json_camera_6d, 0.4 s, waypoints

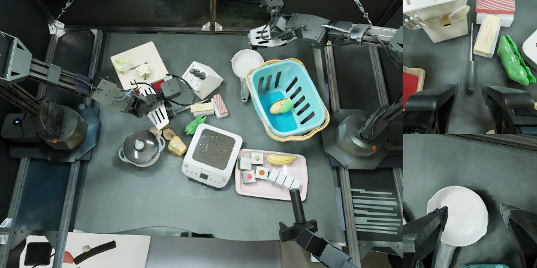R 197 -301 962, -22 -10 97, 96 -18 19, 63. L -98 -79 954, 50 2 87, 45 85 -28, 33. Camera 909, -1 -34 -94
{"right": {"position": [0.197, -0.301, 0.962], "rotation": [-0.156, -0.979, -0.135, 0.964, -0.180, 0.195], "gripper": 0.063}, "left": {"position": [-0.098, -0.079, 0.954], "rotation": [0.743, -0.528, -0.411, 0.449, 0.849, -0.278], "gripper": 0.033}}

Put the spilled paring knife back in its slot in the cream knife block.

{"right": {"position": [0.197, -0.301, 0.962], "rotation": [-0.156, -0.978, -0.136, 0.964, -0.181, 0.195], "gripper": 0.063}, "left": {"position": [-0.091, -0.072, 0.979], "rotation": [0.746, -0.525, -0.410, 0.446, 0.851, -0.277], "gripper": 0.032}}
